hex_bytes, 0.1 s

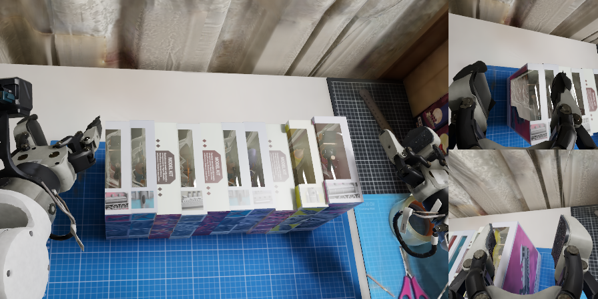R 419 577 305, -33 18 93, 91 32 26, 70. L -81 584 264, 16 50 85, 93 -36 4, 70. Camera 849, 21 90 39, 97 -22 0

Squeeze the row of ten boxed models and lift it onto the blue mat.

81D7EF7FA7FC7FC7F414581B8097F57FC80781913E
